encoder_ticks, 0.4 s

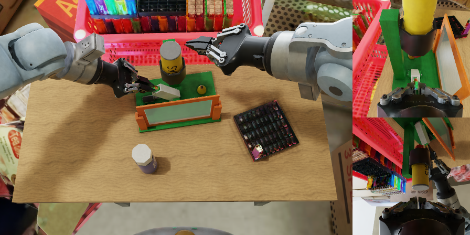R joints -113 -26 87 119 -84 21 12, 486 -33 805, 43 75 -50, -87 50 0, 4. L joints -57 -47 107 -96 -75 9 34, 491 61 602, 9 -64 -76, -99 -13 -1, 9. Camera 136 -29 1364, 34 4 -94, -1 -100 -4
762,1747,3039,3397,1095,2283,2186,4,1403,1517,3270,959,1192,2148,2435,9

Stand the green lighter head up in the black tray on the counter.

764,1766,3037,3398,1081,2282,2227,44,1364,1551,3278,948,1202,2160,2474,0
